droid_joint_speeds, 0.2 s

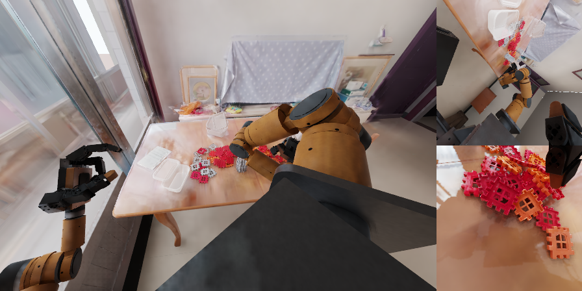R joints -49 83 90 108 85 -89 86, 359 -743 54, 57 -5 -82, 22 97 10, 68, tips -95 -70 152, -115 -140 155, -92 -159 152, -38 -91 42, -19 -109 35. L joints -90 -102 -95 94 21 41 89, 523 41 328, -39 -92 2, 92 -39 10, 69, tips -93 70 152, -117 143 154, -92 160 151, -37 91 42, -18 109 35. Torso joints 470. Base. Head -38 42. Camera 79 -39 679, 59 -46 -66, -61 -79 0

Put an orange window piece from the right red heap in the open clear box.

[-0.27, 0.02, 0.11, 0.03, -0.06, -0.16, 0.47, 0.55, 0.000, 0.000, 0.000, 0.000, 0.000, 0.000, 0.000, 0.000, 0.000, 0.000, 0.000, 0.000, 0.000, 0.000, 0.000, 0.00, 0.00, 0.00, 0.00, 0.00, 0.00, 0.00, 0.55, 0.000, 0.000, 0.000, 0.000, 0.000, 0.000, 0.000, 0.000, 0.000, 0.000, 0.000, 0.000, 0.000, 0.000, 0.000, 0.000, 0.000, 0.000, 0.00, 0.00, 0.00]
